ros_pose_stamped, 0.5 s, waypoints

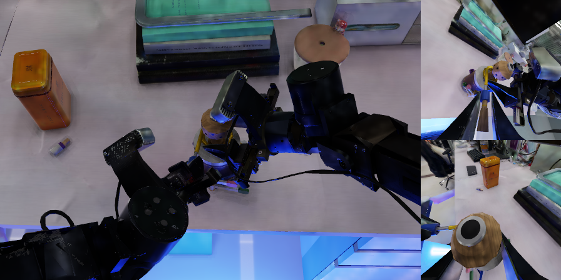R 316 -4 125, 28 81 -52, 94 -34 -3, 50. L 250 32 154, 82 -35 -45, 7 -72 69, 14. Camera 6 3 682, 48 1 -88, 0 -100 -1
right_pose: {position: {x: 0.3162, y: -0.0039, z: 0.1249}, orientation: {x: -0.720, y: -0.492, z: -0.392, w: 0.292}}
right_gripper: {position: 0.0497}
left_pose: {position: {x: 0.2499, y: 0.0322, z: 0.1541}, orientation: {x: 0.828, y: 0.203, z: 0.420, w: 0.312}}
left_gripper: {position: 0.0143}

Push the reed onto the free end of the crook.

right_pose: {position: {x: 0.3160, y: -0.0040, z: 0.1252}, orientation: {x: -0.720, y: -0.492, z: -0.392, w: 0.292}}
right_gripper: {position: 0.0424}
left_pose: {position: {x: 0.2540, y: 0.0314, z: 0.1527}, orientation: {x: 0.829, y: 0.200, z: 0.422, w: 0.309}}
left_gripper: {position: 0.0073}
